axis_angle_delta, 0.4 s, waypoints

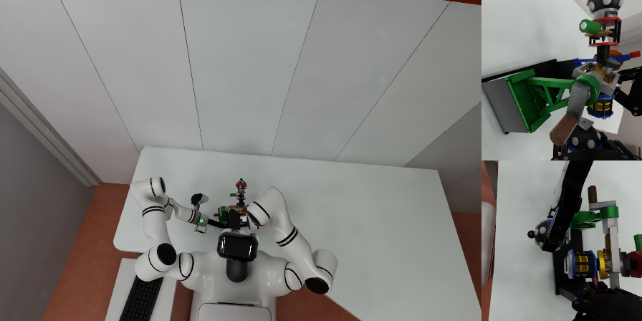R 312 -31 147, 41 8 -91, 90 12 42, 9. L 238 50 115, -4 -81 -59, -20 -57 80, 50. Camera -161 6 1423, 51 2 -86, 8 -100 3

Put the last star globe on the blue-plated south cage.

right position: 0.0 0.0 0.0; rotation: -0.93 0.30 0.22 0.1; gripper: 0.0
left position: -0.1 -0.6 0.2; rotation: -0.99 0.11 -0.08 0.7; gripper: 1.0
